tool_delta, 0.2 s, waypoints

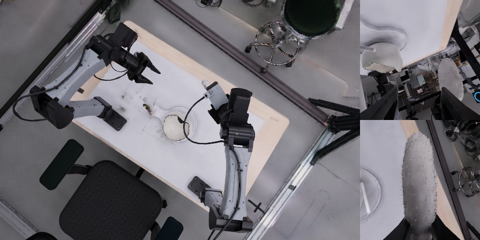R 141 760 155, -12 82 57, 79 -26 55, 17. L -109 801 258, 71 64 -30, 63 -37 69, 50. Camera 1008, 0 99 10, 100 0 0

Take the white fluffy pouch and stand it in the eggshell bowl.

R512439465518504491494 L500496481495500495501
